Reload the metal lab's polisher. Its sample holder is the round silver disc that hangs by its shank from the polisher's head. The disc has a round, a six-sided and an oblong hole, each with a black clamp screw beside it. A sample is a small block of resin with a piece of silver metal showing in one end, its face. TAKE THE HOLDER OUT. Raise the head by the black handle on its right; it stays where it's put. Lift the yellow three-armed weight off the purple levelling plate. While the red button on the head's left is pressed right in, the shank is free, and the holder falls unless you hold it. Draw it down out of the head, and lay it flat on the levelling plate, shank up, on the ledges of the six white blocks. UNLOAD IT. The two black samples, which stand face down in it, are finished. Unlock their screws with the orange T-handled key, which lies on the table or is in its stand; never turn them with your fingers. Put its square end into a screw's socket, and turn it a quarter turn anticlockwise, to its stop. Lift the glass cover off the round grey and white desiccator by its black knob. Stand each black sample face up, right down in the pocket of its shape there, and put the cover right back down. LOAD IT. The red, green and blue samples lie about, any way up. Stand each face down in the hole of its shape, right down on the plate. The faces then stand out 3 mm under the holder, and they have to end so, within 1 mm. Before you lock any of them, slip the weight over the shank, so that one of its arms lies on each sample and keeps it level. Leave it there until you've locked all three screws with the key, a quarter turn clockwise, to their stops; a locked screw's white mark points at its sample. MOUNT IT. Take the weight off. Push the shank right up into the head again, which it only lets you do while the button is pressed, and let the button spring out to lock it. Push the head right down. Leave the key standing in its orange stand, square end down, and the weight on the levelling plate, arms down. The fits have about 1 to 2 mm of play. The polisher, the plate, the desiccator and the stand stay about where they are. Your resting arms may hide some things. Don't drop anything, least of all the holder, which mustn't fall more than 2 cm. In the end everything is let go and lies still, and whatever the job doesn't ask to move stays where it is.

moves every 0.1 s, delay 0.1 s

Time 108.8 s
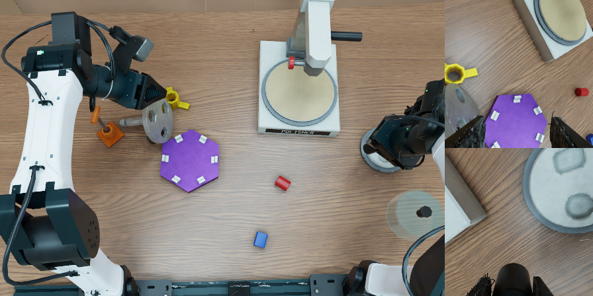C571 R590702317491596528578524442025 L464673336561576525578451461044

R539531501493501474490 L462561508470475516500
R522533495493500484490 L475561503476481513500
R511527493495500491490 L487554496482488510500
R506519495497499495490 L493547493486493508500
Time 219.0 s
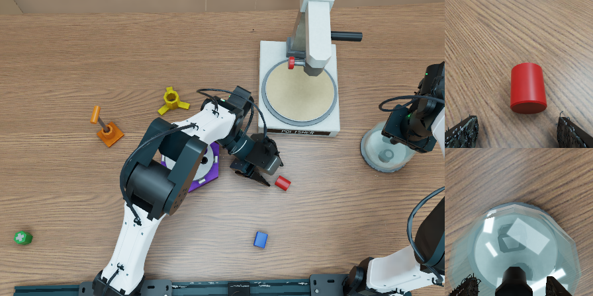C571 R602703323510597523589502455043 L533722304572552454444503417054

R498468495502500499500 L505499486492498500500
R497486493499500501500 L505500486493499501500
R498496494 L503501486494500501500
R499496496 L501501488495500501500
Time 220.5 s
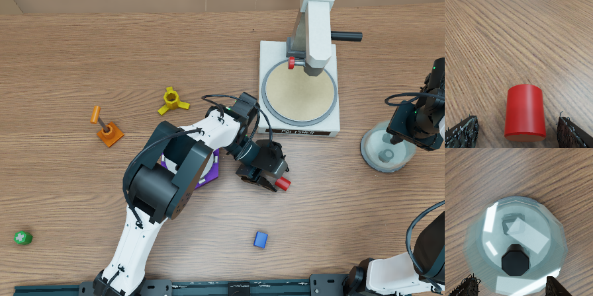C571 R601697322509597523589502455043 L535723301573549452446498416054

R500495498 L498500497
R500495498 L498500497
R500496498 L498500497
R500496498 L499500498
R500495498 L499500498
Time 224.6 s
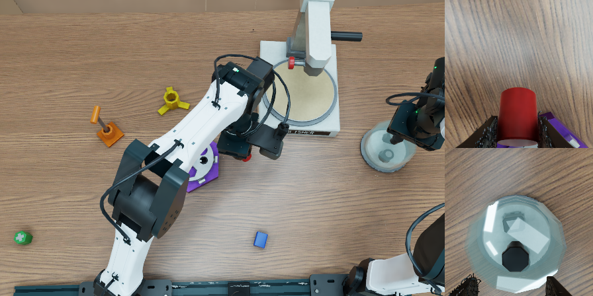C571 R601696321509597523589502455043 L508702314500599484478484404025

L458489522517488533490
L466494518514490526490
L473496515511492522490
L479499512508494517490
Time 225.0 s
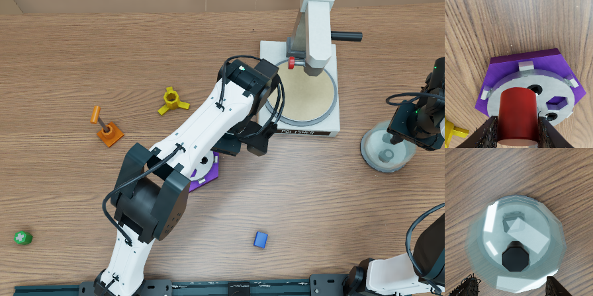C571 R601696321509597523589502455043 L497698316472596495490492401025

L484501510507495514490
L488503509506495512490
L488504506504496512490
L490506505503496511490
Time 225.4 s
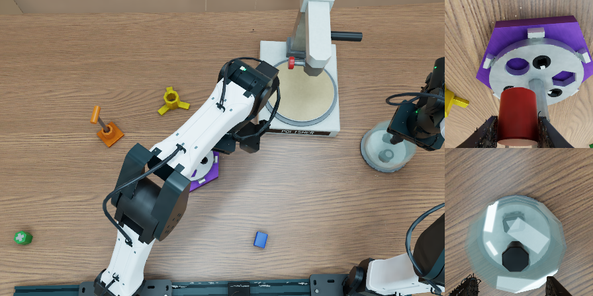C571 R601696321509597523589502455043 L492696317461592500494498400025

L490507505502497510490
L493509505501497508490
L494510504501498507490
L496513503500498506490
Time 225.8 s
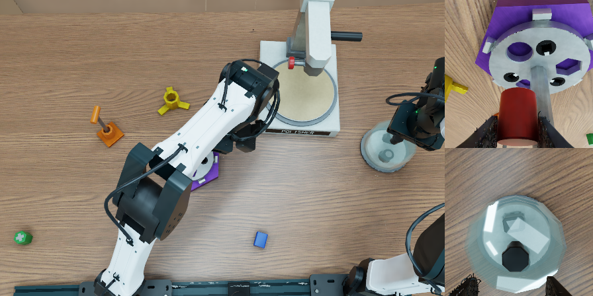C571 R601696321509597523589502455043 L490696318456590502496500400025

L497514502499499505490
L498517501499499504490
L499519501499499504490
L499520501498499503490
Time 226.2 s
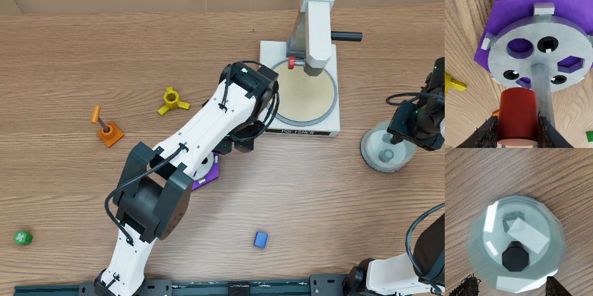C571 R601696321509597523589502455043 L489697318454589502497500400025

L500520502498499503490
L500522502498499503490
L499524501498499503490
L499526500498499503490
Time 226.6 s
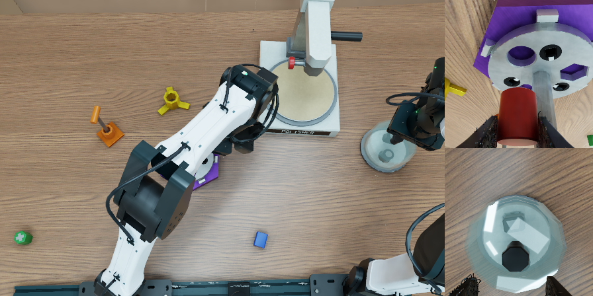C571 R601696321509597523589502455043 L489700318454589502497501400025

L499526500498499504490
L499524500498499504490
L498522500498499503490
L499518500498499503490
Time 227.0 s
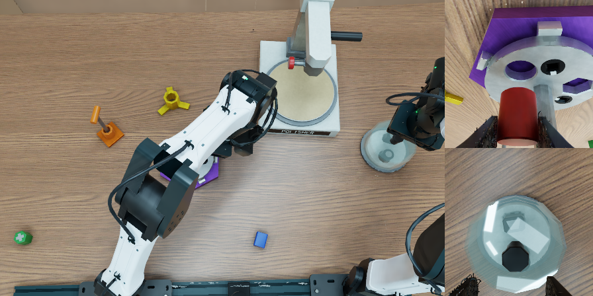C571 R601696321509597523589502455043 L489704318454589502497501400025

L499514500498499503490
L499513501498499503490
L499513501498499503490
L500513501499499503490
L500512501
L500512501499499503490
L499512501498499503490
L499512501498499503490
L500512502
L500512502
L500511502
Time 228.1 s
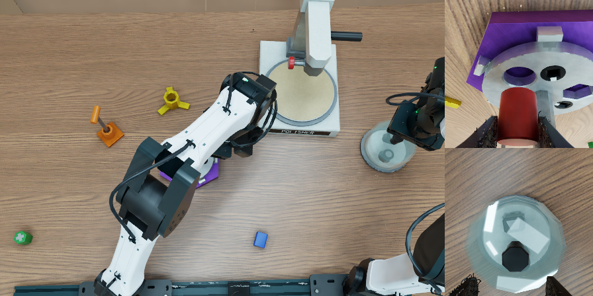C571 R601696321509597523589502455043 L489705318453588501497500400025

L500510502
L500510502
L500510502
L500510502
L500510502
L500508502
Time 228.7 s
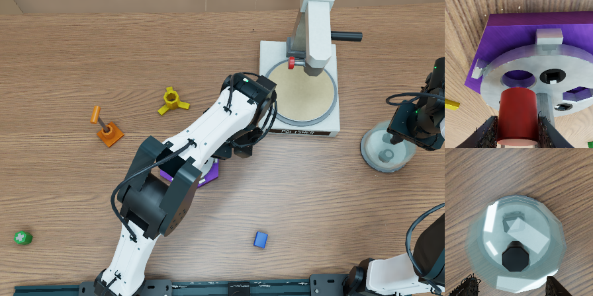C571 R601696321509597523589502455043 L489707318452588500498499400025

L501503503
L502499503
L502498503
L502498503
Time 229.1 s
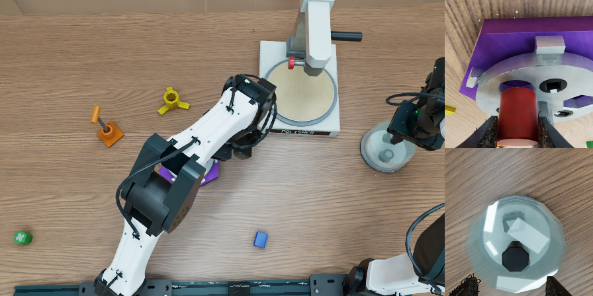C571 R601696321509597523589502455043 L489708318451587500498498400025

L502498503
L502498503
L501499502
L501499502
L500501502
L499503502
L499503502
L498503501
L498503500
L498503500
L498502499
L498502499
L498502499
L498503499
L498503499
L498502499
L498502499
L498502499
L498502499
L498502500
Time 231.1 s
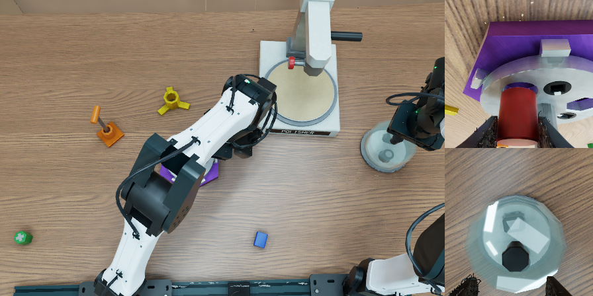C571 R601696321509597523589502455043 L489709318452588500498499400025

L498501500
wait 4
L498502500
L498502499
L499501499
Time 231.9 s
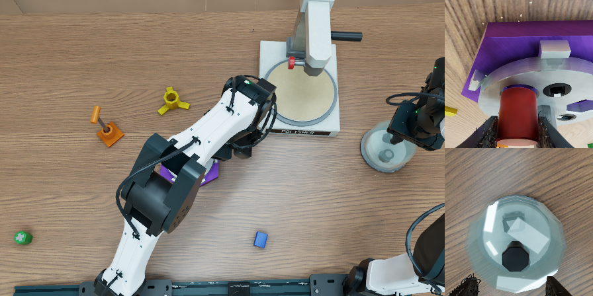C571 R601696321509597523589502455043 L489709318451587500498499400025

hold
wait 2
L500502500
L499505500
L499507499
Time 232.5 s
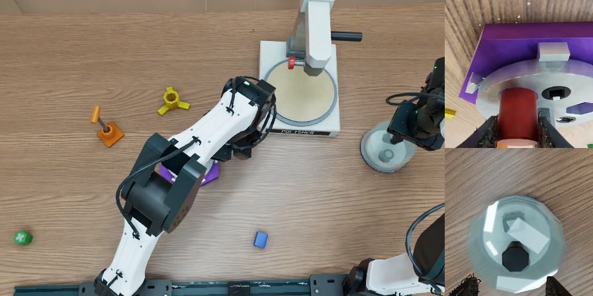C571 R601696321509597523589502455043 L489710318451587500498499400025

L499508499
L500508500
L499507499
L499505499
